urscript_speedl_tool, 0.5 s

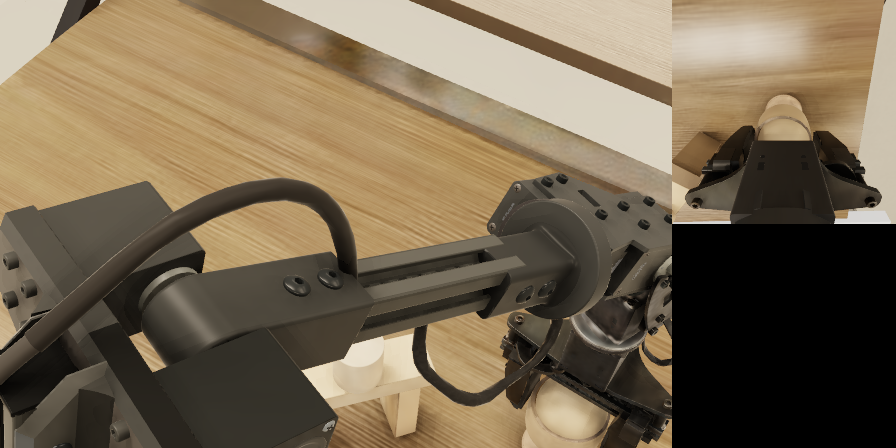R 139 520 268, -2 100 -1, 81 1 -59, 50. Camera 576, 0 79 62, 100 0 0

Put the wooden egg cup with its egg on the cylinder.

speedl(in_tool([-0.001, 0.001, -0.001, 0.00, 0.00, 0.00]), a=5)
rq_move(1)
